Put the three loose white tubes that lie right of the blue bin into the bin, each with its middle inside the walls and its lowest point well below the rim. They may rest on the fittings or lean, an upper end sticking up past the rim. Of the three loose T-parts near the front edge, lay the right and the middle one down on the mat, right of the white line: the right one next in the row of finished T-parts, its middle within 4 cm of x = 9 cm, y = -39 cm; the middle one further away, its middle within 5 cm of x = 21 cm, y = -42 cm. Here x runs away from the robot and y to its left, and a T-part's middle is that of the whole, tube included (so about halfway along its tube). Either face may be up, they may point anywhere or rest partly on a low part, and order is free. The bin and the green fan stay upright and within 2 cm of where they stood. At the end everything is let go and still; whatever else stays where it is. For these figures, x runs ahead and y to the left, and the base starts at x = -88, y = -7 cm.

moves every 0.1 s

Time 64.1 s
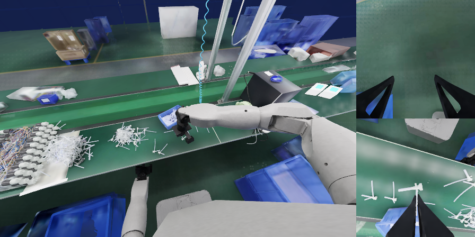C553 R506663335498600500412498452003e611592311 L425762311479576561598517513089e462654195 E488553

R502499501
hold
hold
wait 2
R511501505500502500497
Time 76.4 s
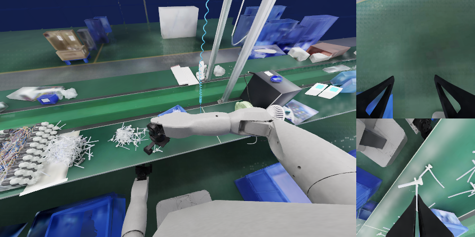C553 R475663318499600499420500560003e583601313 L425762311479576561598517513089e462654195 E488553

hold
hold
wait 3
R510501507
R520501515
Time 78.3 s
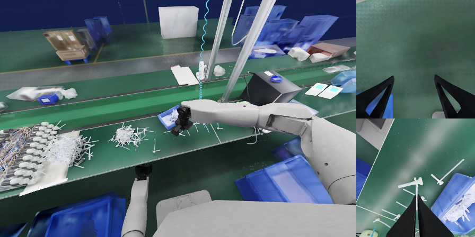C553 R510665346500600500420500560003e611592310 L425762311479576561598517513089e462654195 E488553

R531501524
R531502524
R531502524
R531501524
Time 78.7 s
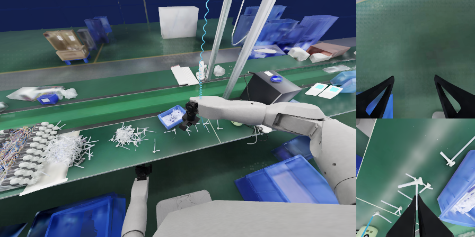C553 R522665355500600500420500561003e618590309 L425762311479576561598517513089e462654195 E488553

R530501523
R530501524
R530501524
R530501524
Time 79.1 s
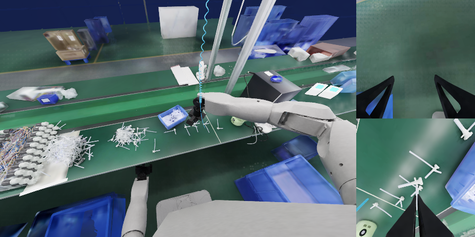C553 R535666365500600500420500561003e623588307 L425762311479576561598517513089e462654195 E488553

R531501524
R531501524
R530501523
R530501523
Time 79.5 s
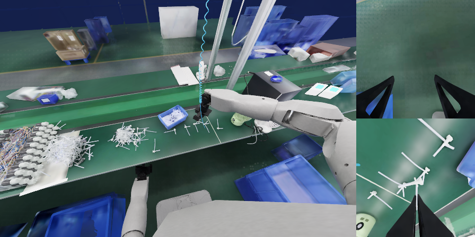C553 R545667373500600500420500561003e626586306 L425762311479576561598517513089e462654195 E488553

R530501523e504502496
R530501524e503503497
R530503523
R531506520
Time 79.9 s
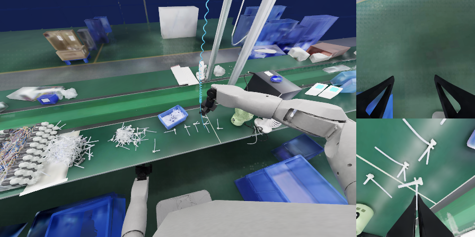C553 R556666384499600500421499561003e627586305 L425762311479576561598517513089e462654195 E488553

R531505521
R531503522
R530503522
R528503522
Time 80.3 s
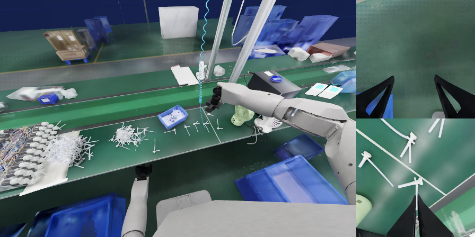C553 R570668393499600499421500561003e627586305 L425762311479576561598517513089e462654195 E488553

R524507519
R520511515
R509509508
R505511503
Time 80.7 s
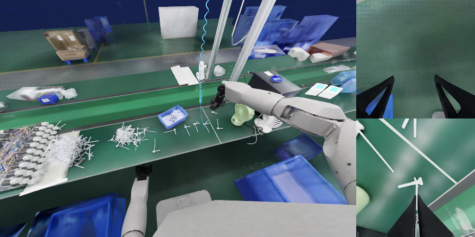C553 R578670399499600500422499562003e626586306 L425762311479576561598517513089e462654195 E488553

R503512502
R504514502
R505514500
R502511499
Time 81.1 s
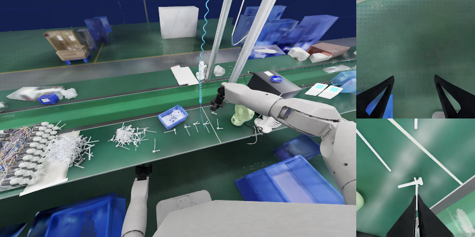C553 R580674400499600500421499562003e624587306 L425762311479576561598517513089e462654195 E488553

R500510499
R500508499
R500509499
R501509499
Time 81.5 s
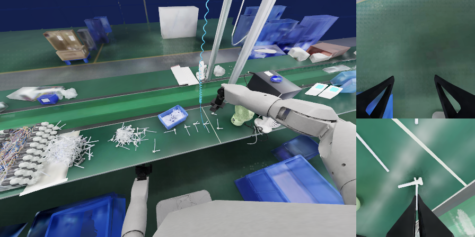C553 R580676400499600500421499562003e623588306 L425762311479576561598517513089e462654195 E488553

R500507499500500499515
R499504498500500499515
R499502498500500500512
R500502499
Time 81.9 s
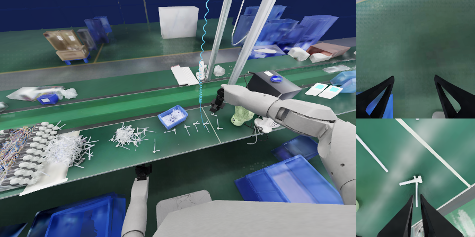C553 R580677400500600500422500562016e623589306 L425762311479576561598517513089e462654195 E488553

R499502499e498505498
R499502499
R500503497
R500502498
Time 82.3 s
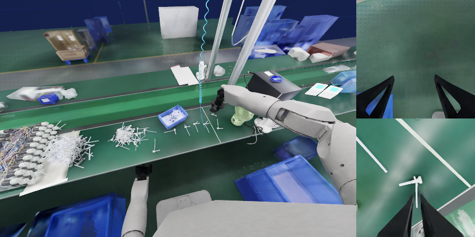C553 R580678400500600501422499562016e623590306 L425762311479576561598517513089e462654195 E488553

hold
hold
hold
R499492500
R499483500
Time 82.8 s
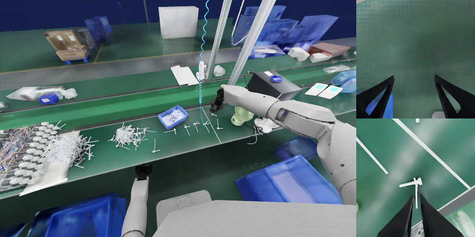C553 R579677399500600500421500561016e624589306 L425762311479576561598517513089e462654195 E488553

R496472500
R496465501
R493462502501500500511
R488463500501500500511
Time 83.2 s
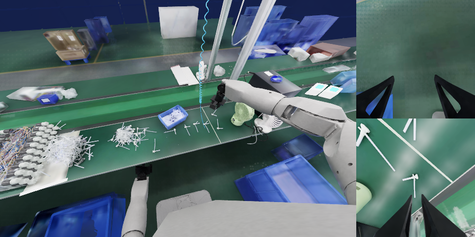C553 R577665399500600500421500561023e626585306 L425762311479576561598517513089e462654195 E488553

R483467498500500500516
R481469497500500501511
R484474498500500501510
R486478498501500500505
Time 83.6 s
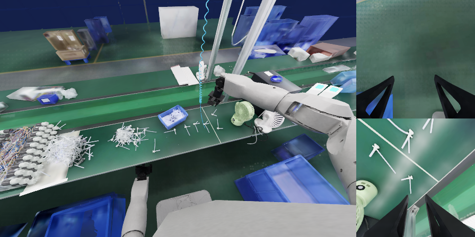C553 R570654397500600500421500561038e627582307 L425762311479576561598517513089e462654195 E488553

R493488500
R498495501
hold
hold
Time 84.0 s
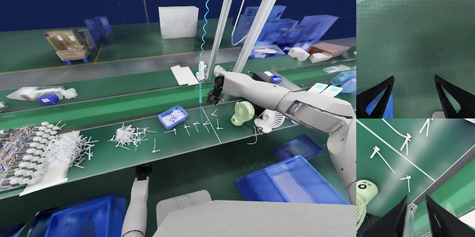C553 R568652397500600501421499561039e627581307 L425762311479576561598517513089e462654195 E488553

hold
hold
hold
hold
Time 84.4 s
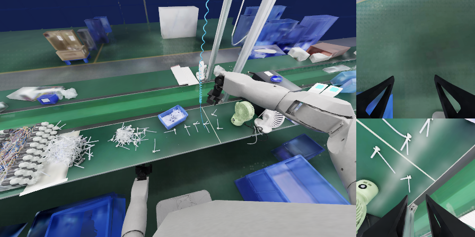C553 R568652397500600501421500561039e627581307 L425762311479576561598517513089e462654195 E488553

hold
hold
hold
hold
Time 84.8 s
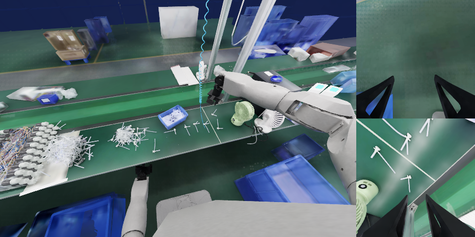C553 R568652397500600501421500561039e627581307 L425762311479576561598517513089e462654195 E488553

hold
hold
hold
hold
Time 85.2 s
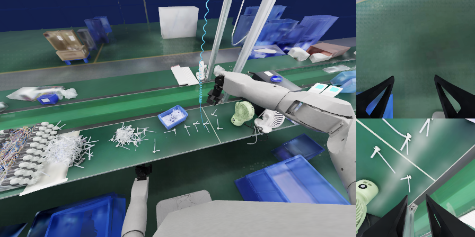C553 R568652397500600501421500561039e627581307 L425762311479576561598517513089e462654195 E488553

done
